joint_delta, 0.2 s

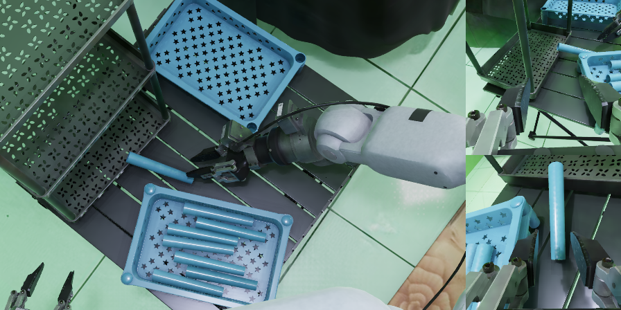R joints -14 51 -70 76 68 3 -28, 382 45 61, 7 85 -53, 87 -31 -39, 33. L joints 137 -58 -52 -120 -27 -14 22, 224 290 191, 79 -37 -50, -42 -91 0, 45. Camera 102 25 1334, 22 -4 -97, -19 -98 0

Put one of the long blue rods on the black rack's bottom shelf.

R476544505442501537491501 L500500500500500500500499
